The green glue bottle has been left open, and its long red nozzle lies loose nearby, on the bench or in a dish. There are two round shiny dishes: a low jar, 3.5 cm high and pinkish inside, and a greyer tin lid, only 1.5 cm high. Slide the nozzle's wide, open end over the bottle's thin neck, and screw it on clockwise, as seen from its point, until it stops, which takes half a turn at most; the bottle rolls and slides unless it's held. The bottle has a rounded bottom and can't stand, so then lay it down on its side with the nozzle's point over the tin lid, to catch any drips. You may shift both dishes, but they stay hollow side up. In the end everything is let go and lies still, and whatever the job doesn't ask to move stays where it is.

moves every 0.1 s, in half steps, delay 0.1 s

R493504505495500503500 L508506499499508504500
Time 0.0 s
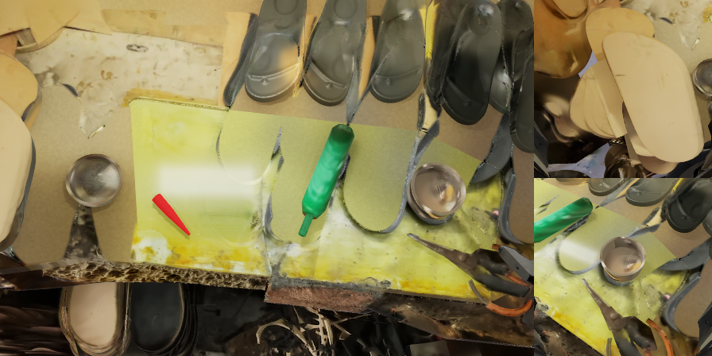C567 R605666307459531586590499544127e587685201 L407654327516558580598501480126e388662212

R487508507488500506500 L518510499498516509500
R472516516477502510500e546474480 L538522497496530518500
R460520522470502512500e562462480 L552528495494540523500e460454499
R450532525463500512500 L561534494493546528500e454444507
R448530528460502512500 L559538493494550531500
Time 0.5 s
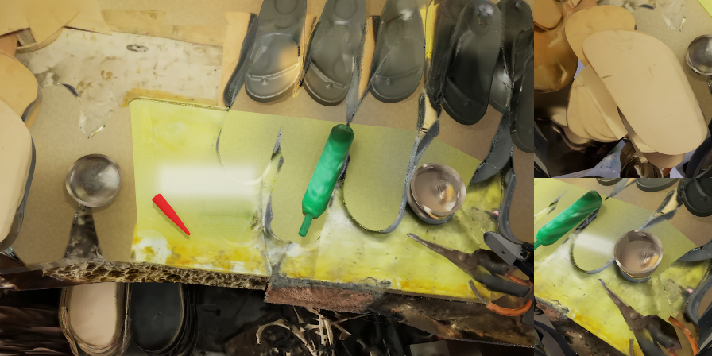C567 R599670311458545579591518539127e598679200 L417659326528564572586516452126e383656214

R445526531460504512500e574452522 L566540493492550529500
R445526531461504510500e581438526 L565538495492548529500
R446536527459504506489 L565538495493548532484
R447534529459506506489 L566538496493548532484e495472562
R445528531459508504482e568420569 L569538496493550532476e501472567
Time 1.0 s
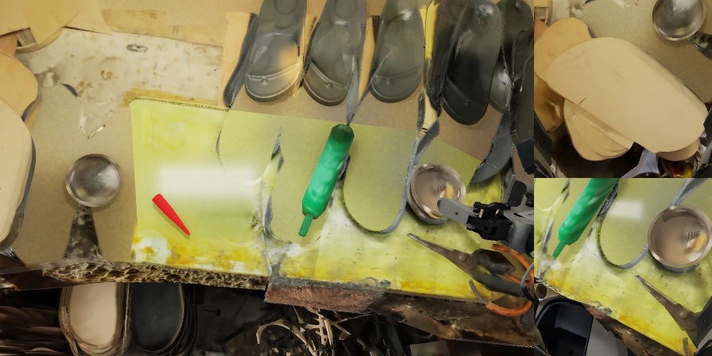C567 R587676319457564563590537524120e612669209 L433669324537576554554530421116e379649224

R447528532460510502488e568404576 L568538495494550533483
R451534530460510496482 L572538495494548533476
R450534532460510496487 L578540495494548533483e528484581
R449528533461510495482 L578540495494548533476e532476583
R445524538462510493488e466490618 L575540495494548536483
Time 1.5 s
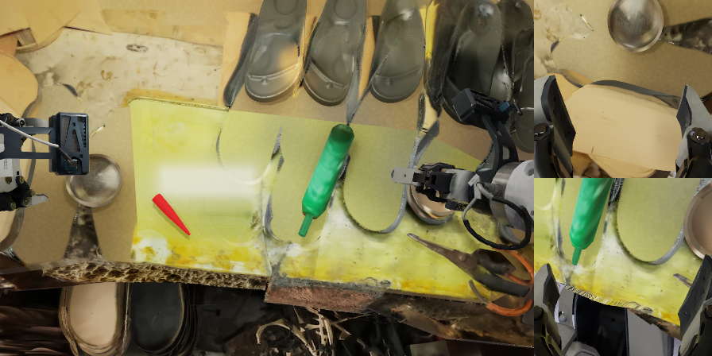C567 R573685327463585537591541496091e620652234 L452680322528591531499533406075e386643245

R439520539463510492482e456484618 L581540494494548536476
R448520538463512489488 L582542493496546535483
R446520537463512489482 L579544493494546536476
R452522536464512484488 L573546494495546542483e575368605
R459522534465512480489 L568544500498546544485
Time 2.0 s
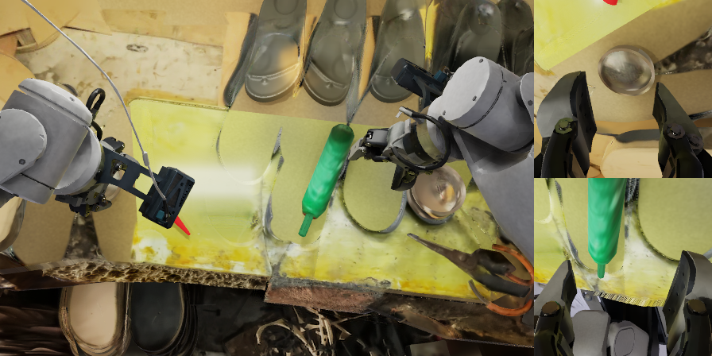C567 R557692335473596508592528473064e609643261 L474692320510598518451520415038e402628267

R461520533466512479494 L566544501500544543492
R477516530475510483500 L552534502500534533500
R487512523483508486500 L533524506502524527500e610422528
R499508512490504490500 L511512509502512517500
R501502506497500495500 L499502507502504507500
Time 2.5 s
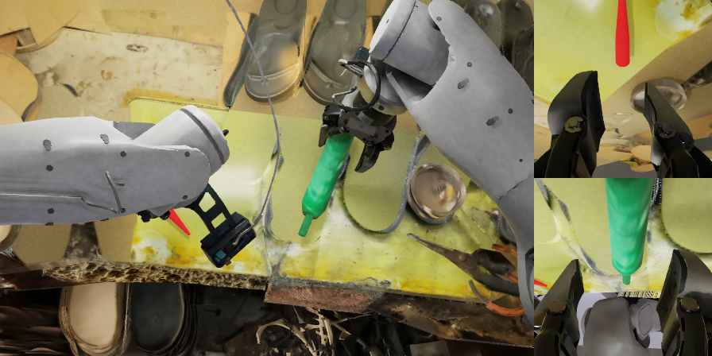C567 R550696341484598489592511462059e594629277 L487699319490598516427504431030e425607281

L496502505e513480500
Re502486501 Le513482500
Re502486501 L496498505
R506500502
hold
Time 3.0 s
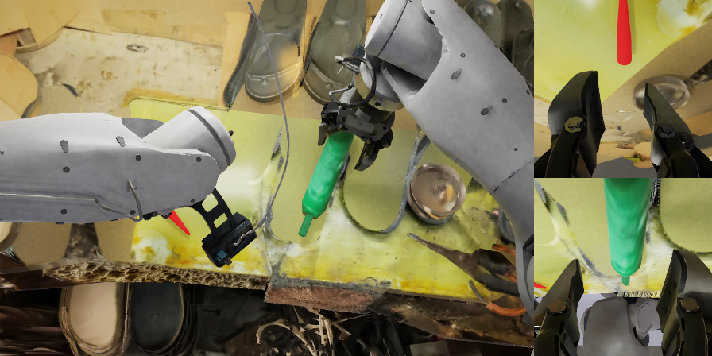C567 R550696341485598489592510462059e592626279 L487700320489598517427504431030e429603281

hold
hold
hold
hold
hold
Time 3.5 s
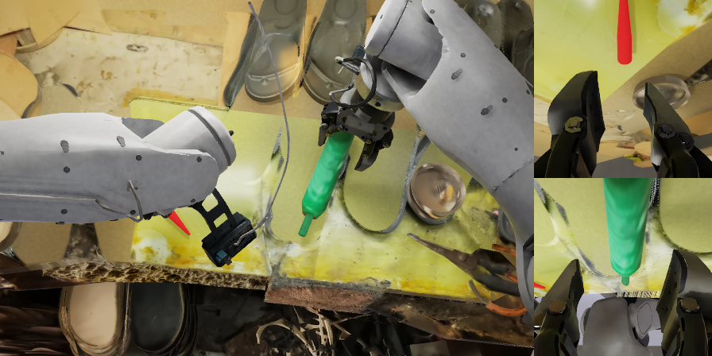C567 R550696341485598488592510462059e592627279 L487700320489598517427504431030e429604281

hold
hold
R498514499 L500514500
R497530498 L500528500
R492554494500498500500 L498550496e520510503
R492568494 L498562496e528512504
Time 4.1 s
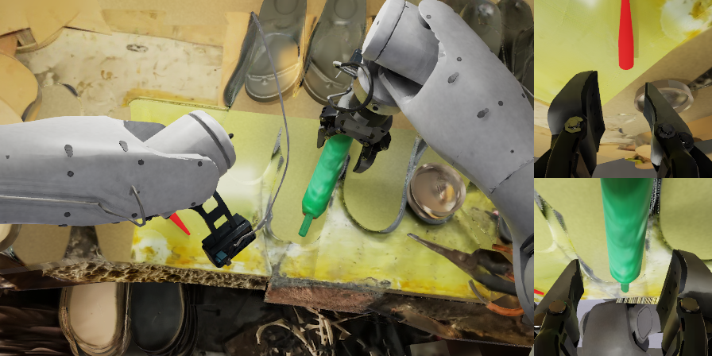C567 R550700341485598489592510463059e592628279 L487703320490598517427504431030e429605282

R492568491e492518501 L492560501
R493562492e492512501 L493556502
R504542495 L497538498
R502524494 L500522497e524488501
R500510497 L500510500e523480500
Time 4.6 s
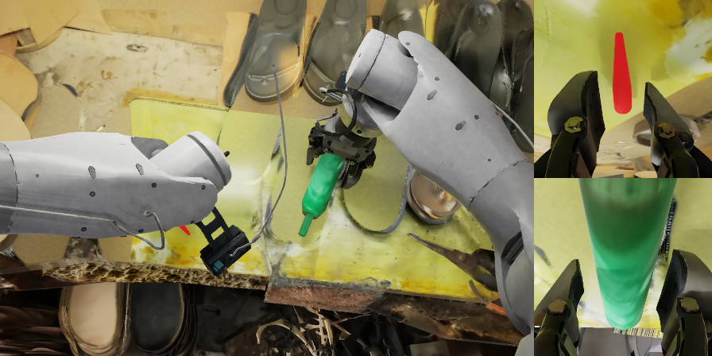C567 R549714340485598489592510463059e590633279 L487716320490598516428504431030e434610282

R498504499 L493500505
L496500502
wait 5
R500502500
R498504499 L500502500
R500504497501500498460 L499502502500500500470
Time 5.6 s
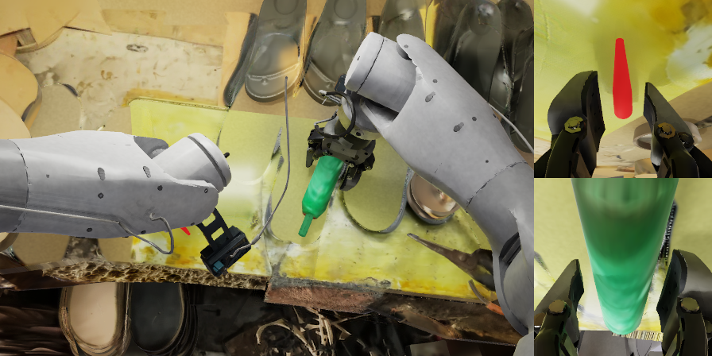C567 R548714340485598489592510463059e590633279 L486716320489598517427504431030e437607282

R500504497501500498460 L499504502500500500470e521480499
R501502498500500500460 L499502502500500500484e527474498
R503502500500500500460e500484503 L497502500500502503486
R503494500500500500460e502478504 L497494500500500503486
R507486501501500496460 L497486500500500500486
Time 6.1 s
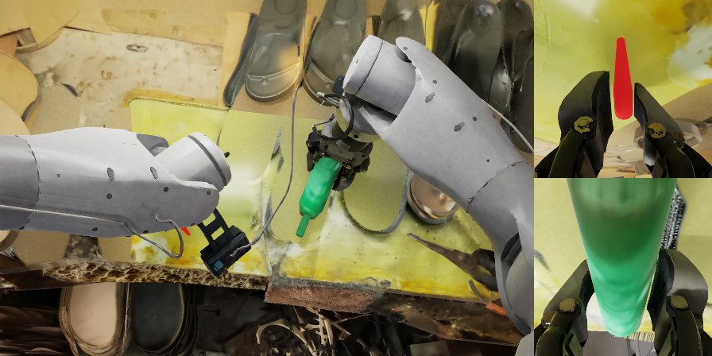C567 R548715340485598489592510463043e591632279 L486716320488598517427503431015e439602282

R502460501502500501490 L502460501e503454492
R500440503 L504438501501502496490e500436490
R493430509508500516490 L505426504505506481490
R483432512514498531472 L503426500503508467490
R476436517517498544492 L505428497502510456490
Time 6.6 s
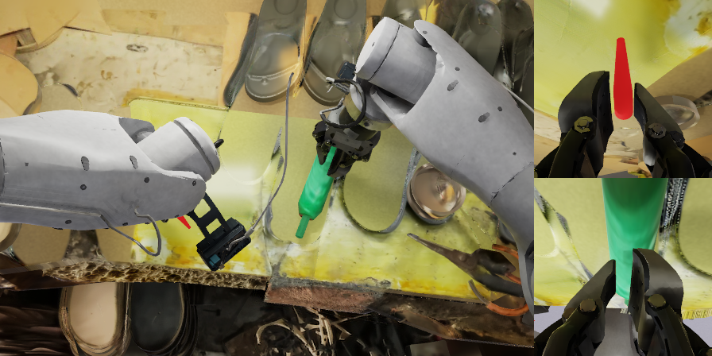C567 R546703340476597492591519464004e594627277 L487704320499598518426511434015e433594280

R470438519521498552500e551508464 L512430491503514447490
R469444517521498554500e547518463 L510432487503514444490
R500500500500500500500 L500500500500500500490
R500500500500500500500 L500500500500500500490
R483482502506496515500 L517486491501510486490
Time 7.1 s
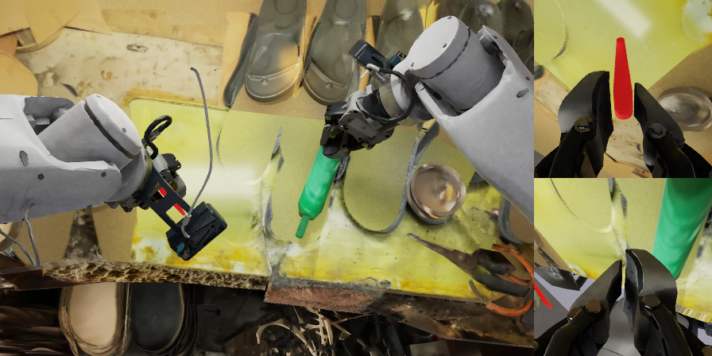C567 R541693343450586502582548470000e603629271 L488694320528594519428534439015e414590275

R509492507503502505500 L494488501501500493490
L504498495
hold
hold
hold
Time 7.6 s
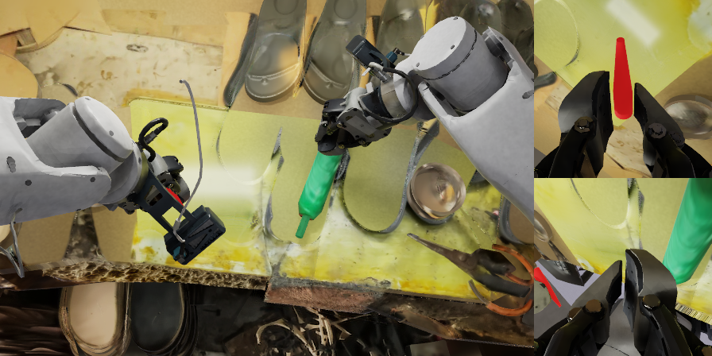C567 R540691344446584503580553471000e604629271 L489692320533592519429538441015e411590274

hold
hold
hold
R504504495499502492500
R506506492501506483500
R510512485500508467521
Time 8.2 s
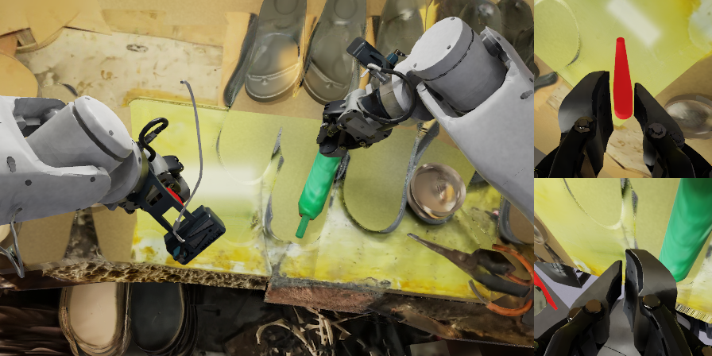C567 R541692343451587504582547469000e603627272 L489692320533592519429538441015e412590274

R517520478499508453521
R515522474500502452540
R515522471500500452540
R514518478500500464528
R518512486501496473511
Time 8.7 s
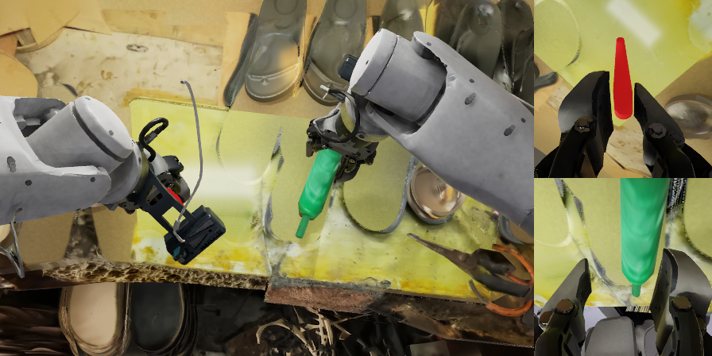C567 R544698337488599504593512465056e600620274 L489692320533592519429538441015e412590274

R517506495501500486500
R507500498
hold
hold
hold
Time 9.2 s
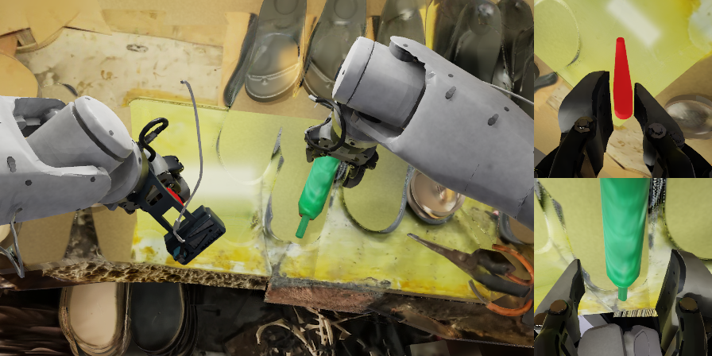C567 R547699336495600505594507465058e597614276 L489692320533592519429538441015e412590274

R499516502
R499530502
R497552500
R495566503502500501500
R496564499e484520510
R495554496e483510509
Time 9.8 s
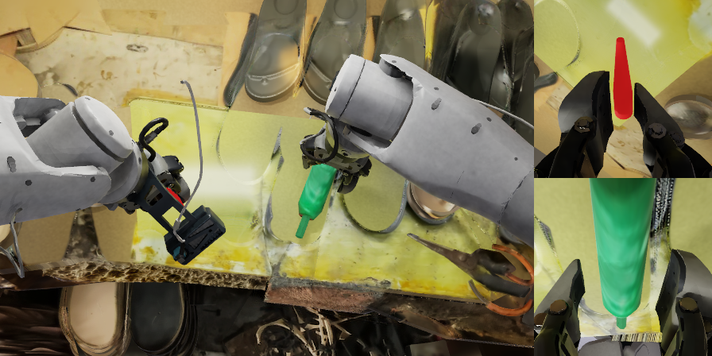C567 R546709337494600506593507465058e596619277 L489692320533592519429538441015e412590274

R504530501
R503514500
R500506500
hold
Re495494503
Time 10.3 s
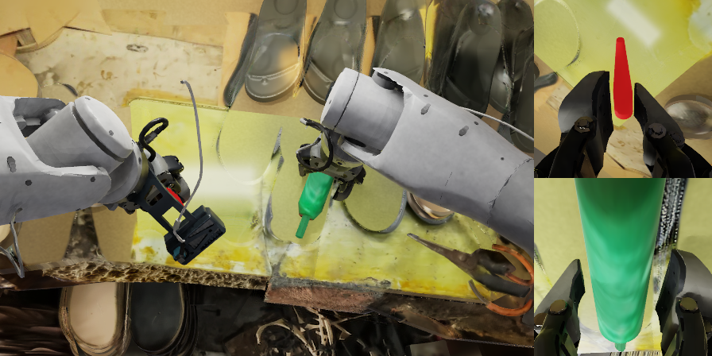C567 R546715337495600506593507465058e594620278 L489692320533592519429538441015e412590274

Re495494503
hold
hold
hold
hold
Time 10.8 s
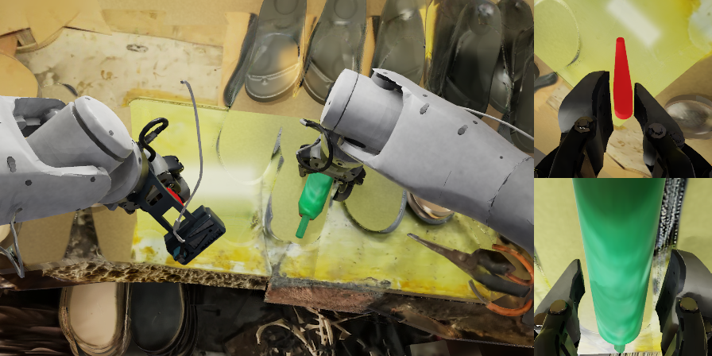C567 R546715337495600506593507465058e593619278 L489692320533592519429538441015e412590274

R497500500
R499500502
R498500503500500500460
R496500502500500500460e485482506
R497498500500500500460e485478506
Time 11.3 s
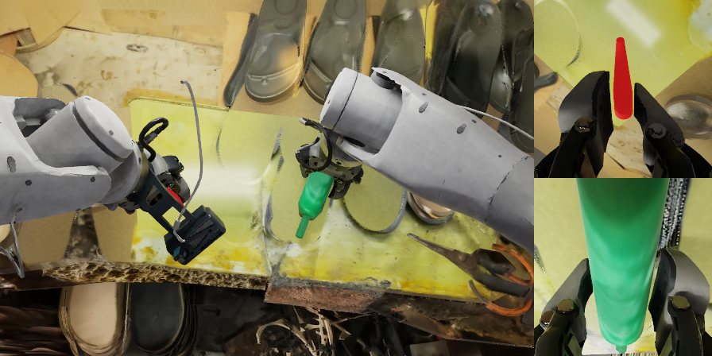C567 R545715337494600506593508465043e593618279 L489692320533592519429538441015e412590274

R503498500500500497460
R502492501500500497460
R500484500500500500460
R499460502 L500498500500500497490
R497442500502500504490e505450491 L503496500
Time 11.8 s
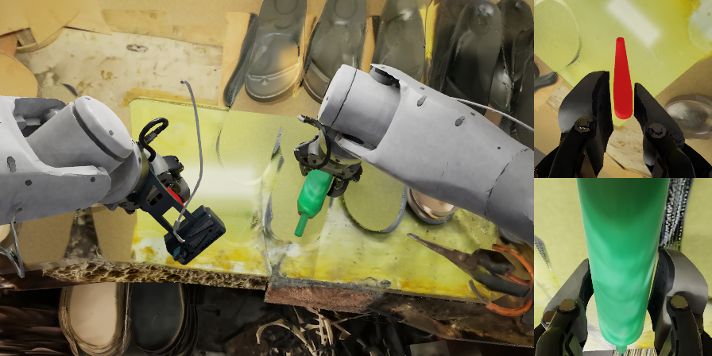C567 R546712337495600505593507465043e593614278 L489692319534592519429538441015e410590273

R487428513508500522490e527452478 L507484501504504482490
R487426520513498533490 L516470500507508468490
R482430524517500546490 L518460496509510456490
R466432524520498559490 L525452491511512447490
R469436527520500562490 L522450492510512445490
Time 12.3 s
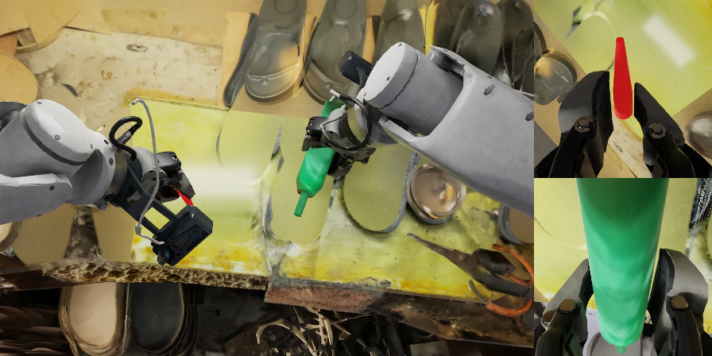C567 R540694342461590517585543470043e603610271 L494683319562576521440563451015e401595269

R469438527519500560490 L523450493510512445490e444556471
R469438524519498560490 L522452494510510445490e456562475
R472438526519498560490e530554475 L521450496512510443490
R475440526519500560490e519560482 L520452498512510446490
R472440526519500560490 L520454498512510446490
